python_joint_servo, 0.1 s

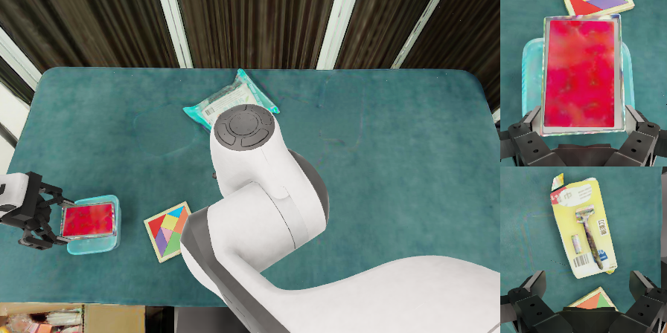R joints 58 -4 -24 -139 -2 135 84, 395 20 202, 0 0 -100, -100 6 0, 85. L joints 9 12 27 -139 -34 129 96, 370 446 87, 0 -42 -91, -98 -18 9, 78. Camera 203 -8 849, 41 4 -91, 8 -100 -1
right.servo_j([1.014, -0.071, -0.419, -2.423, -0.036, 2.355, 1.471])
right.gripper.move(0.085)
left.servo_j([0.157, 0.211, 0.467, -2.432, -0.587, 2.257, 1.671])
left.gripper.move(0.078)

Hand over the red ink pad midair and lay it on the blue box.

left.servo_j([0.168, 0.229, 0.468, -2.417, -0.595, 2.252, 1.685])
left.gripper.move(0.038)
